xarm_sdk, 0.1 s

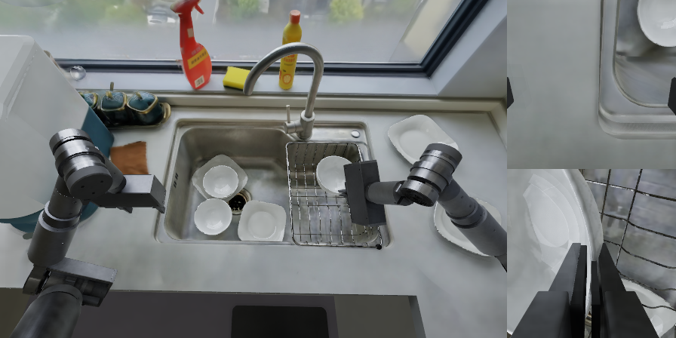R 528 -121 226, 39 11 -91, -91 -14 -40, 2. L 450 417 274, 0 -3 -100, 1 -100 3, 80. Camera 229 131 921, 47 1 -88, 2 -100 0
right.set_servo_cartesian([528.4, -121.0, 225.6, -156.3, 2.8, -80.2])
right.set_gripper_position(19)
left.set_servo_cartesian([450.2, 416.6, 274.0, 178.5, 0.2, 0.6])
left.set_gripper_position(850)

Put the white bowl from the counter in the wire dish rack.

right.set_servo_cartesian([532.3, -82.4, 177.0, -157.6, 0.5, -79.8])
right.set_gripper_position(0)
left.set_servo_cartesian([450.2, 416.6, 274.0, 178.5, 0.1, 0.5])
